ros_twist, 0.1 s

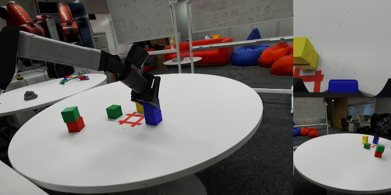R 560 -203 74, 74 1 -67, 1 -100 0, 47. Camera 45 -583 328, 75 57 -32, 55 -82 -16

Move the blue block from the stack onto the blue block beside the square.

twist: {linear: {x: -0.005, y: -0.003, z: 0.001}, angular: {x: 0.00, y: 0.00, z: 0.00}}
gripper: {position: 0.009}
